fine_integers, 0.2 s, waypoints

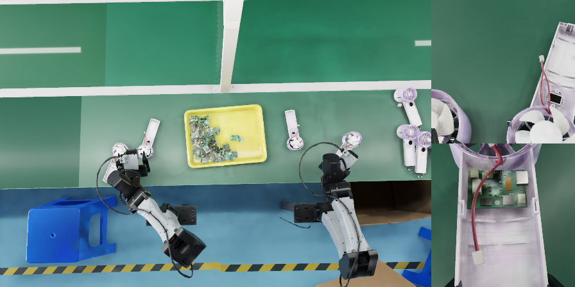R 214 -372 82, 51 -45 -73, -65 -76 2, 40. L 247 444 106, 82 9 -56, 8 -100 -5, 74. Camera 99 128 1475, 14 -1 -99, -2 -100 0
21404,-37226,8206,25338,-9217,9831,4029,24676,44441,10620,-27099,-773,-14248,7362

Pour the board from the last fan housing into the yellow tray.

21890,-37352,9643,25128,-9356,10285,2646,22397,45941,10082,-28594,1046,-13552,7232
